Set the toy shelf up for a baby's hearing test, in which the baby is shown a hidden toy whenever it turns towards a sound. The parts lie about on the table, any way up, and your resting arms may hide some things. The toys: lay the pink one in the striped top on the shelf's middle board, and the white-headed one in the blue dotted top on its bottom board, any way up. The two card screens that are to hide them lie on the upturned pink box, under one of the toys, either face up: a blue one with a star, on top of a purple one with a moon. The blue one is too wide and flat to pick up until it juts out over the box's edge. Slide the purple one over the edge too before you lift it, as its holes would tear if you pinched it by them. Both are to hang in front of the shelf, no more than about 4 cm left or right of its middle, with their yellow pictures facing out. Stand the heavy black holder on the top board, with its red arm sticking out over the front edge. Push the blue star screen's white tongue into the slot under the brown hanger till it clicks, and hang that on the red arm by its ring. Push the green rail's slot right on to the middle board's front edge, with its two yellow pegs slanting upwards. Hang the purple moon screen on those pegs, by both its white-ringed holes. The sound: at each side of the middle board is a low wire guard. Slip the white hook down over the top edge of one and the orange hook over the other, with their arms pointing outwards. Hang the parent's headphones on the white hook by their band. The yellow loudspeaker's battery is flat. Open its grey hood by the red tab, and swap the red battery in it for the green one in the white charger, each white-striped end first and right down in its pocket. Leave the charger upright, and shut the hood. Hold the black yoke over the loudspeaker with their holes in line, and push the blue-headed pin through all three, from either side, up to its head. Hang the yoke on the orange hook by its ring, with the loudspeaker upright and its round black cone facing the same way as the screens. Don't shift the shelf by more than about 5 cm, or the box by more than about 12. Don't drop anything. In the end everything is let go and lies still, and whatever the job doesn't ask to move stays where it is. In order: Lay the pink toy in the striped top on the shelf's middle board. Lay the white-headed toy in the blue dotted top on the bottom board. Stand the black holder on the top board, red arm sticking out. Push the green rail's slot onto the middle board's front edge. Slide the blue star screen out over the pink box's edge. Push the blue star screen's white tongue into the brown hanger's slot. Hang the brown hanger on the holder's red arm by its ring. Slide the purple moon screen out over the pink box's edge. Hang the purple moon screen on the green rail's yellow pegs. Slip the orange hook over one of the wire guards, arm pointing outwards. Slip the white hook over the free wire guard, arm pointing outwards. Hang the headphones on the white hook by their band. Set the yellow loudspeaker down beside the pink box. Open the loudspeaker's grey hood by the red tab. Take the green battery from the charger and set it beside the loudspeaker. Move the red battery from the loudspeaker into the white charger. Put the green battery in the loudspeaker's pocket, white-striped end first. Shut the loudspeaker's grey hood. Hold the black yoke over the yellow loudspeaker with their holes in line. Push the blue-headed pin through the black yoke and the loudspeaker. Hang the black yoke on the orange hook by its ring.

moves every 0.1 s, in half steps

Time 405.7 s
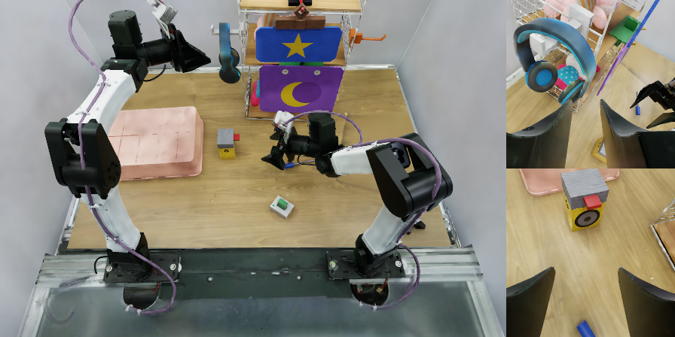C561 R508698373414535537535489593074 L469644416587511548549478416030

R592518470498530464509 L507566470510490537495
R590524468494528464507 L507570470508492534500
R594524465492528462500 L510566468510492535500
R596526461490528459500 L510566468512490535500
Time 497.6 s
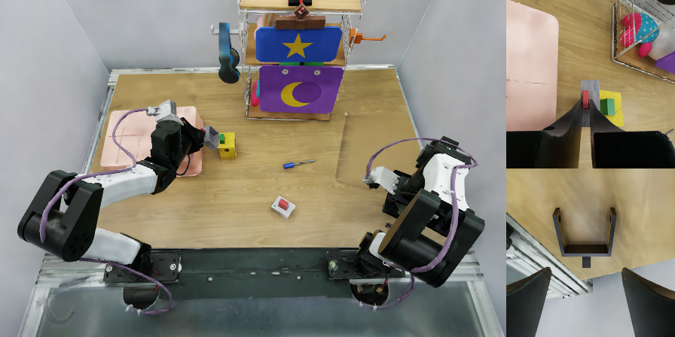C561 R605705322501600498543501590081 L459690387513534593589455504007

L524490497495500558494
L522492497495500560494
L524492497495500560494
L524494499495500560494
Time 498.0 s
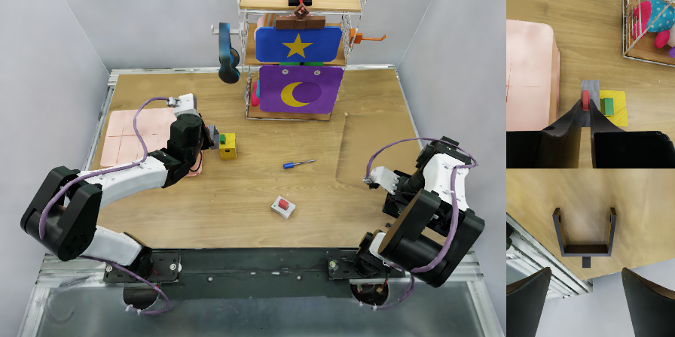C561 R605705322501600498543501590081 L463687387503537593598482504007

L524496501495500560494
L526500501497500560494
L526500501497500560494
L526504501497500560494
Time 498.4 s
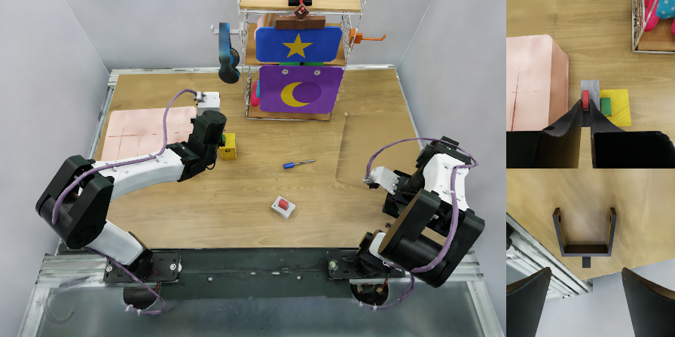C561 R605705322501600498543501590081 L468686387492537593599510504007

L526506501495498560494
L526508501495498560494
L524510501495498560494
L524512501497498560494
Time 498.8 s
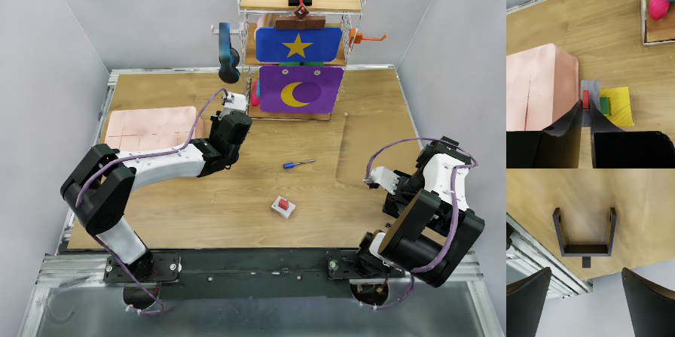C561 R605705322501600498543501590081 L474686387482534592592538504007

L522514501497498560494
L522516501497498560494
L522518501495498560494
L522520501495498560494
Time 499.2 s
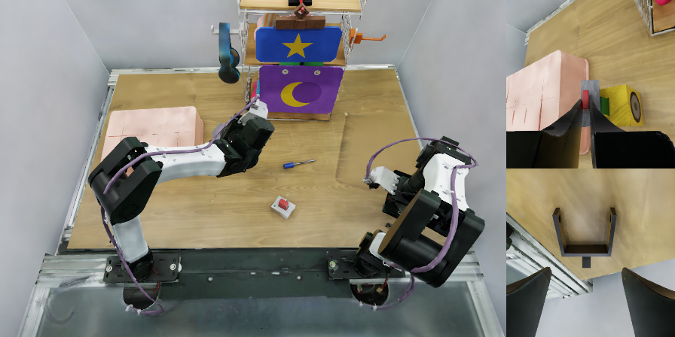C561 R605705322501600498543501590081 L479687387473528592578563504007

L522522501495498560494
L520524501497498560494
L520526501497498560494
L522526501497498558494
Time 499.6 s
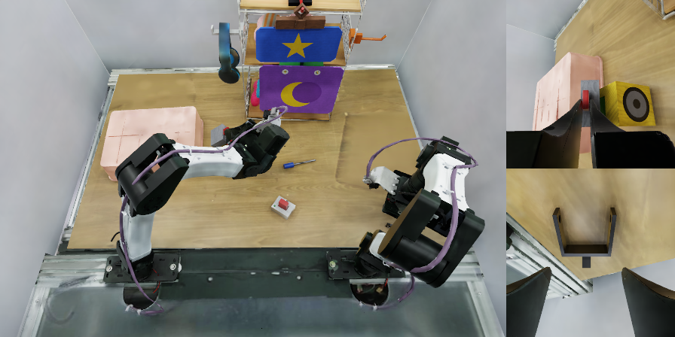C561 R605705322501600498543501590081 L481690388464520591554584503007

L528526501497500556494
L530526501497502554494
L528528501498502550494
L522520501500502536494
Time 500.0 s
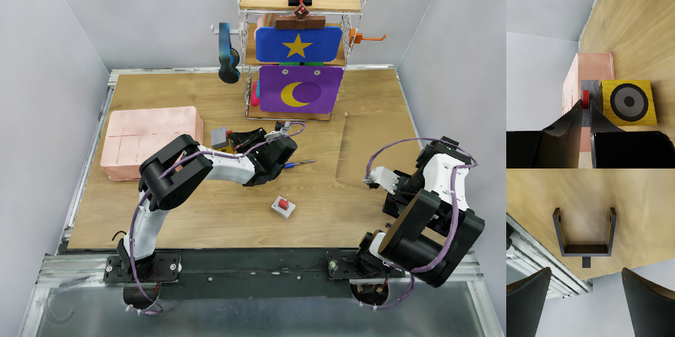C561 R605705322501600498543501590081 L483695387459511590527596501007

L524516503502502532494
L524512505503504528494
L520514503503502526494
L512516501503502528494
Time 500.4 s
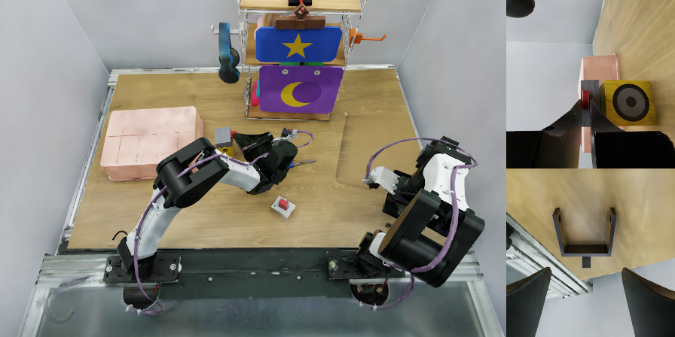C561 R605705322501600498543501590081 L486697388458504591510599500007

L508514498503502526494
L508516498503504526494
L506510498503504522494
L506504498505504512494
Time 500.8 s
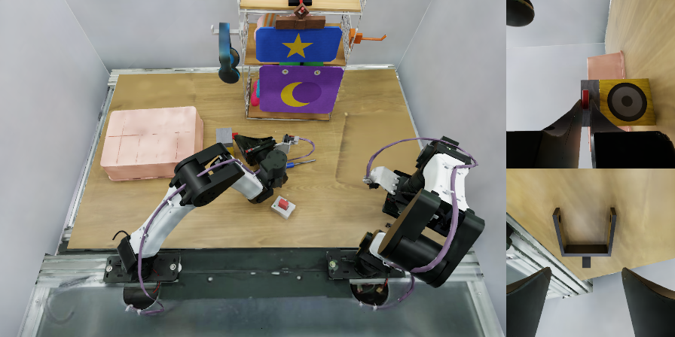C561 R605705322501600498543501590081 L487700388457498590495600500007

L504502498504504504494
hold
hold
L504500502504506498495
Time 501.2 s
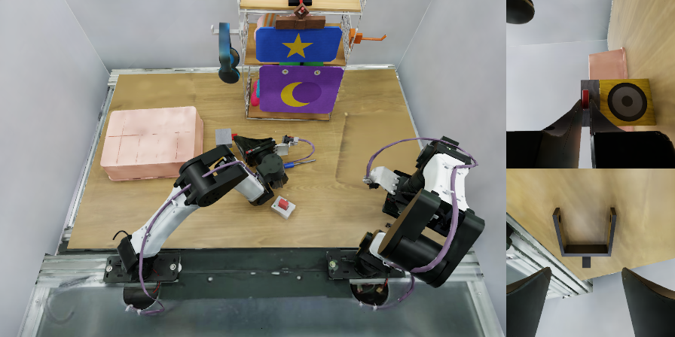C561 R605705322501600498543501590081 L487700388456497590494600500007

L506500504504508498495
L506502504504508498495
L508502504502508500494
L508502504502508500494
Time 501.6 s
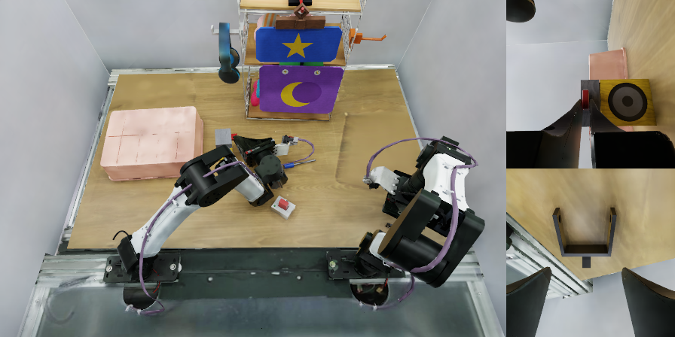C561 R605705322501600498543501590081 L487700388456497590494600501007

L508502504502506500494
L506504502
L502504502
hold
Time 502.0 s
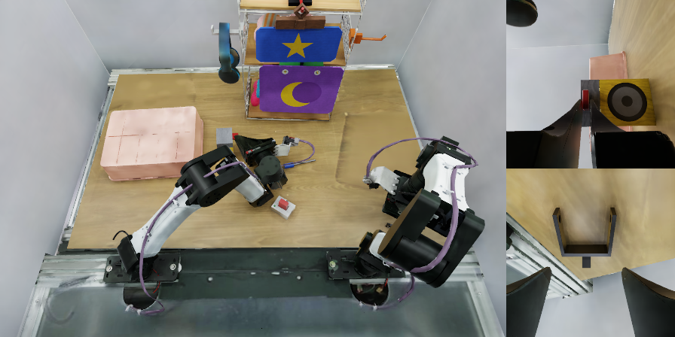C561 R605705322501600498543501590081 L487700388458496591494600502007

hold
hold
hold
L500502498500500500534
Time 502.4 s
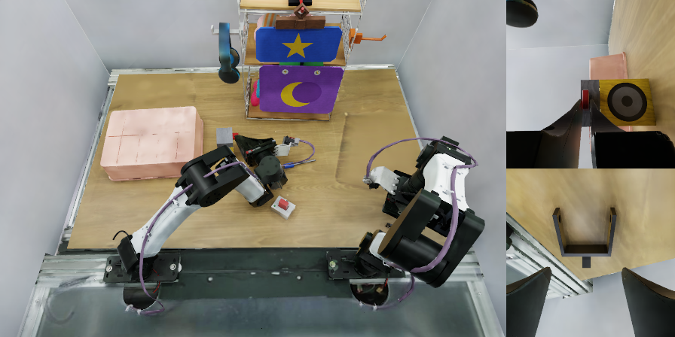C561 R605705322501600498543501590081 L487700388459496591494600502008

L500500498500500500534
L500500498500500500530
hold
hold
